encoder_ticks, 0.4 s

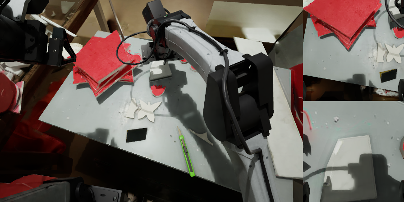R joints 33 142 129 -51 8 16, 507 66 82, 44 12 -89, 26 -97 0, 97. L joints 13 77 99 -85 6 11, 273 274 317, 46 0 -89, 1 -100 0, 98. Camera 54 0 566, 47 13 -87, 15 -99 -7
2419,3663,3521,1465,2135,2226,97,2192,2926,3173,1083,2115,2168,98

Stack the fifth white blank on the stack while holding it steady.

2430,3663,3531,1463,2155,2243,98,2192,2926,3173,1083,2115,2168,98
